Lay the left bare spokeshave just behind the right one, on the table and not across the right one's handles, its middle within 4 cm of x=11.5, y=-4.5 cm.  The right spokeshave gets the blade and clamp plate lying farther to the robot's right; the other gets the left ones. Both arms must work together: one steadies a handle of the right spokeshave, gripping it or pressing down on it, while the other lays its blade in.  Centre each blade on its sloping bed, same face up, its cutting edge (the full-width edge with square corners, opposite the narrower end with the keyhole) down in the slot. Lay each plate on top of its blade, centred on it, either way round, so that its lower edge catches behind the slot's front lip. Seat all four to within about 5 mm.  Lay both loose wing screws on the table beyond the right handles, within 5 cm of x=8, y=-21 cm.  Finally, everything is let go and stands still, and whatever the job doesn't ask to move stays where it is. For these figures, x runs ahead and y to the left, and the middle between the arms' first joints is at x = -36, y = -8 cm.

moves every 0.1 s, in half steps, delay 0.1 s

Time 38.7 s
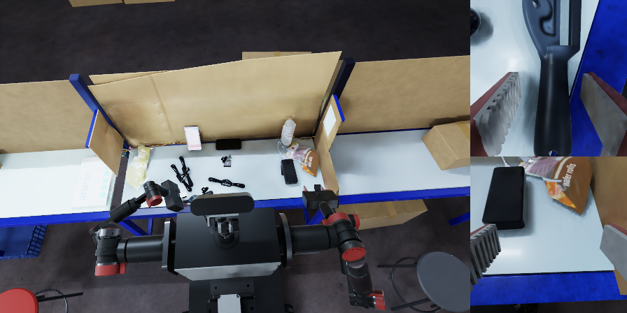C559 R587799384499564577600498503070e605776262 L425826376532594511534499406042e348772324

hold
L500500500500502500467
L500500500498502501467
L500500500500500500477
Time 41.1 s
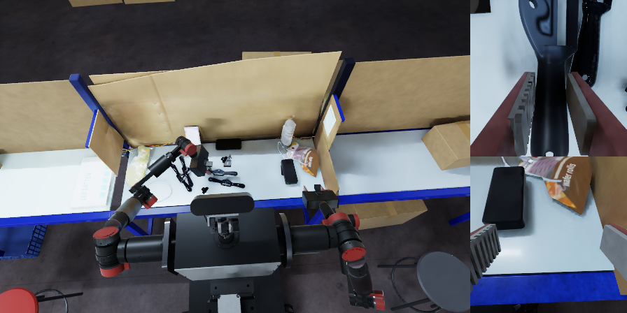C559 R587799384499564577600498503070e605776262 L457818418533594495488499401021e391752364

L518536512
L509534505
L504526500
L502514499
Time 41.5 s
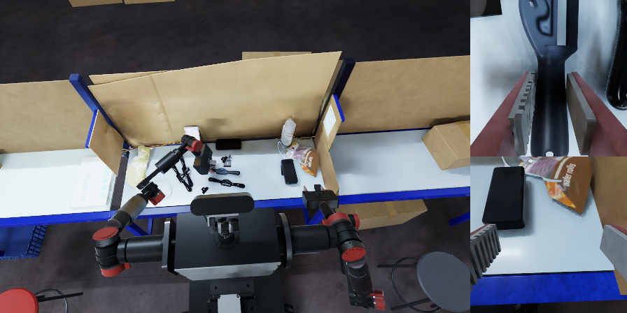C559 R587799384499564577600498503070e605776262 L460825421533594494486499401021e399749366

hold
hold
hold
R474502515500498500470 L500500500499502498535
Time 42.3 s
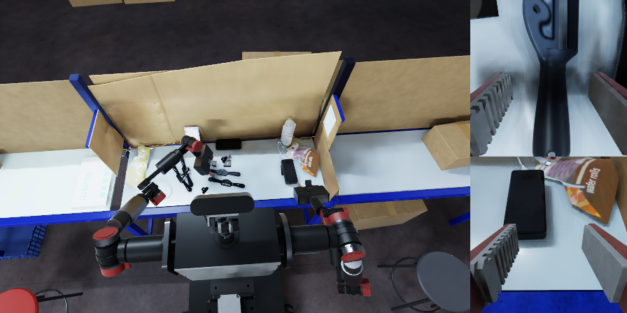C559 R574801392496565576600498507044e596785275 L461825421534594494485499401054e399749366

R391508570498492501500 L498448501
R389506571498490501500 L489452505500484500500
R391508570496490500500 L479466507500466500500
R389506571496490500500 L465484510502446499500
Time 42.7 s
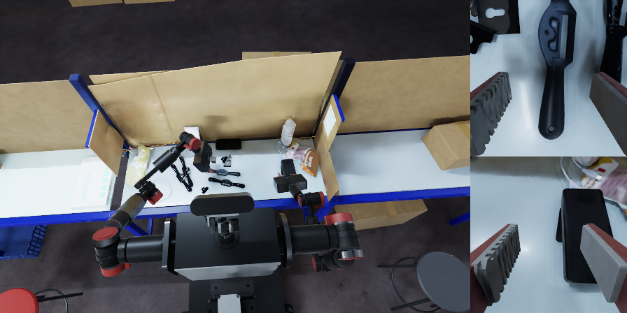C559 R548804409491567573599498514042e577792298 L460815423535594499498499400055e394750365

R392508569497490499500 L453498513503430501500
R392508569498490501500 L451504512501426502500e467556462
R392510567496490502500 L453504513500428500500e484552461
R391506570497490499500 L461504501502426499500
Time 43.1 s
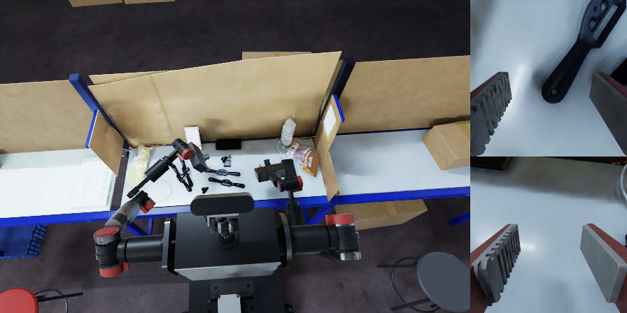C559 R528806422486569571598498521042e564790314 L451815425531594516546500411055e386759359

R390508568497490499500 L470500491502426499500
R392510567496492500500 L474502479502426499500
R392508569496492500500 L482502468503428501500
R394506568498490501500 L492502456501430502500
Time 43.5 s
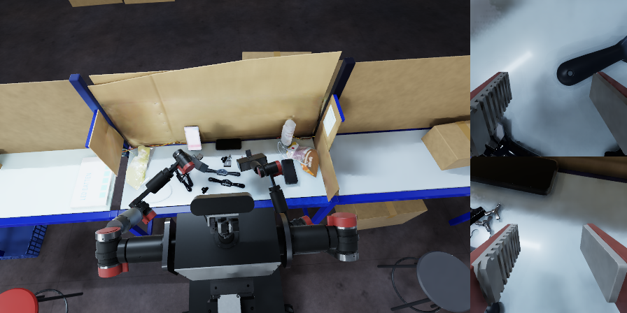C559 R501809438481572567596498528042e551781332 L444815422515593533591500458055e389770349

R397504565498490501500 L499500446500432500500
R421506551497492499500 L506500437502432499500
R444506537 L509502429502428499500e588538441
R468518522 L512502421500428500500e599530436
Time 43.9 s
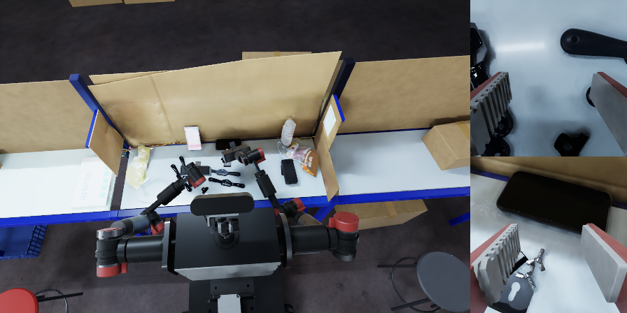C559 R485811449478573565594499534042e543772344 L444815411498593537600501505055e400777341

R486532508500498500500 L515500418500428500500
R494518502 L517502421499430498500
L514502425499432498500
L513502444500452500500e567498452
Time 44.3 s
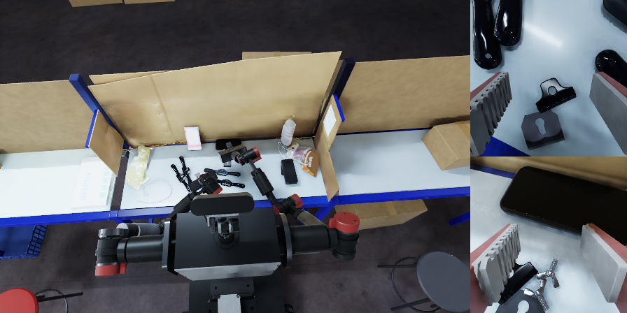C559 R481815450477573565594499535042e542769346 L447815394479593530582500558055e418780330

L510506461500468500500e549498462
L505520476500480500500
L502530490500492500500
L500520496
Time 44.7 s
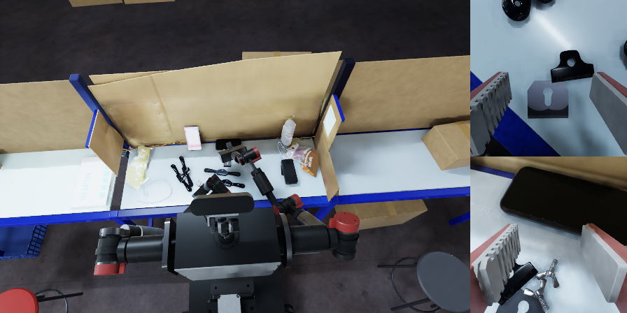C559 R481815450477573565594499535042e542769346 L449817387473593525567500574055e427780323

L499504498
hold
hold
R507514495500514500478 L501514497
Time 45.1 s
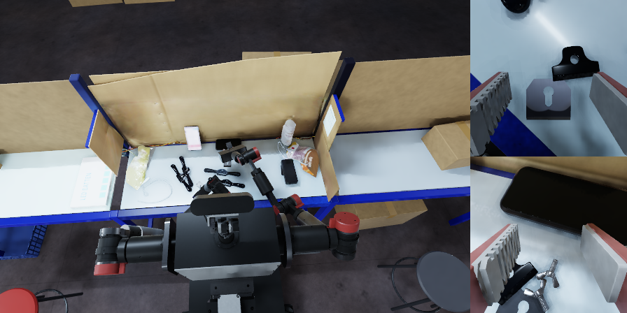C559 R481815450477573565594499535042e541769346 L449819386473593525566500575055e427781322

R513528490499526498478 L503526497
R509534492499516498487 L502526495
R503534497500506500500 L502524495
R502528499 L501520497
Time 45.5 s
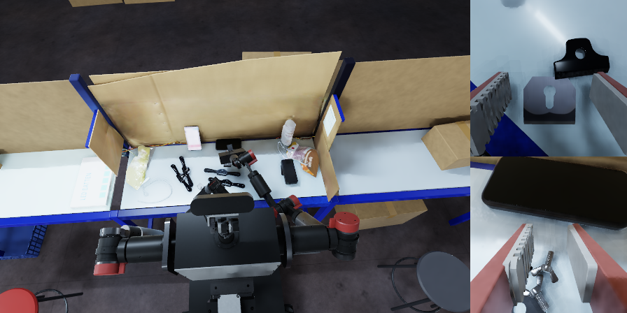C559 R483820449485573567597499523023e540769345 L449823385473593525566500575055e426782321

R500520500 L499516498
R500516500 L500514500
R500516500 L500514500
R500508500 L500508500e506502489
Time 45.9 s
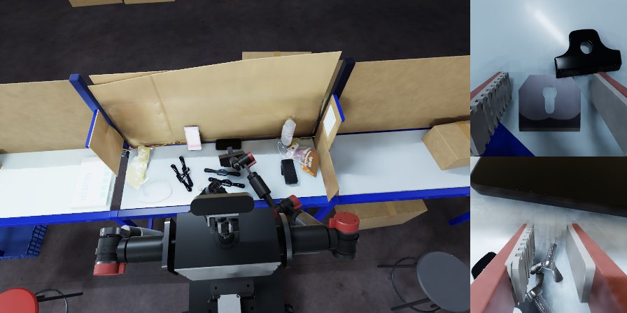C559 R483825449485573567598499522022e540769344 L449826385472593525566500575055e425783320

Le507500491
hold
hold
hold
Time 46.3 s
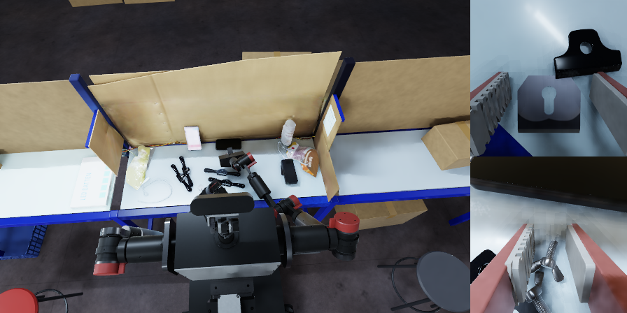C559 R483825449485573567598499522022e540769344 L449826385472593525566500575055e426783319

R502500499500500500484 L499502498500500500484
R500500500500500500484 L499502498500500500484
R500500500500500500493 L500502500499500498491
L497502499
